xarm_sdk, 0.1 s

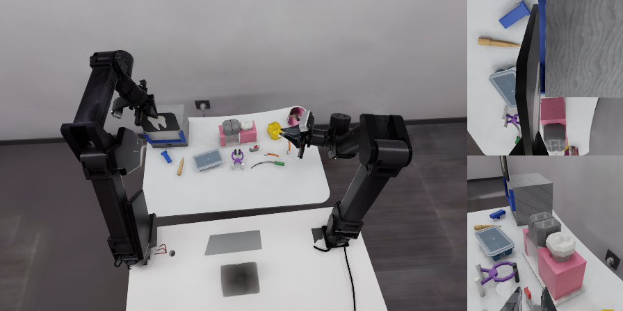R 357 -199 161, 40 90 -16, 92 -40 1, 14. L 423 237 237, -1 -29 -96, 100 -5 1, 4. Camera -115 12 931, 46 -3 -89, -10 -100 -2
right.set_servo_cartesian([356.6, -198.9, 161.3, 178.2, -80.8, 68.2])
right.set_gripper_position(139)
left.set_servo_cartesian([423.2, 236.6, 236.9, 179.7, 16.7, 86.8])
left.set_gripper_position(37)

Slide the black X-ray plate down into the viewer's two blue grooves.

right.set_gripper_position(150)
left.set_servo_cartesian([422.1, 240.6, 234.6, 179.8, 15.4, 86.9])
left.set_gripper_position(0)
